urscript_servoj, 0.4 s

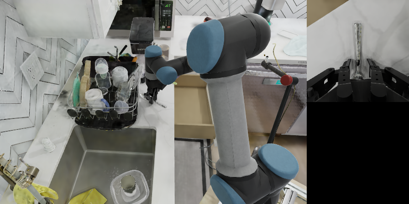R joints -202 -59 103 -134 -90 148, 609 -103 22, 0 0 -100, -17 99 0, 31. Camera 48 516 814, 48 -53 -70, -74 -67 0
servoj([-3.5294, -1.0246, 1.7921, -2.3383, -1.5687, 2.5831])
rq_move(163)

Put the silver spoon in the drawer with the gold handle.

servoj([-3.5296, -1.0246, 1.7922, -2.3364, -1.5685, 2.5835])
rq_move(254)
